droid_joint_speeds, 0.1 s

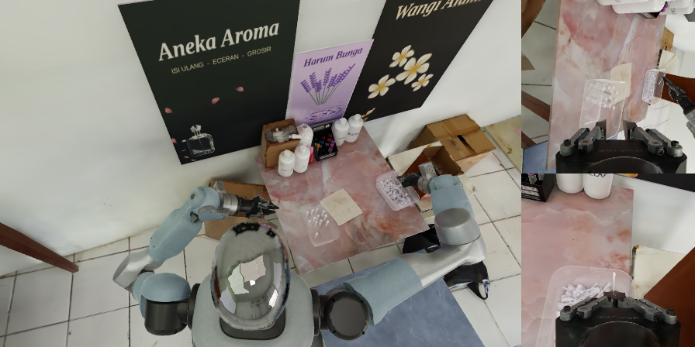R joints -134 -31 53 52 93 0 -34, 609 -596 64, 59 17 -79, 43 -89 13, 2. L joints 34 -55 -1 -124 -158 12 -72, 373 -49 197, 19 -78 -60, 35 -52 78, 24. Camera -84 -29 1249, 50 3 -86, 5 -100 -1

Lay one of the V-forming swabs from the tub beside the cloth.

[0.67, -0.30, -0.25, 0.34, -0.29, -0.89, 0.07, 1.00, 0.00, 0.00, 0.00, 0.00, 0.00, 0.00, 0.00, 0.77]
